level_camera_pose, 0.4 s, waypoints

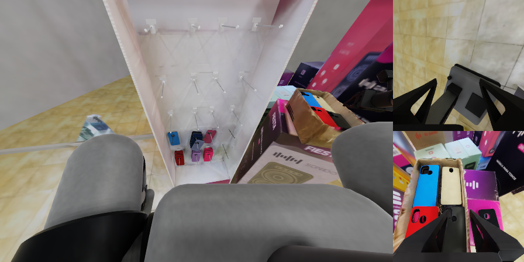R 705 281 429, 22 68 70, 95 1 -31, 44. L -297 868 -83, -15 87 -46, -31 40 86, 89. Base. Camera 446, 0 72 69, 100 0 0
R676570357522568570595501469044 L426717229485587454469540586089 B500500500

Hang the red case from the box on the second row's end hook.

R665572364523569569595502468041
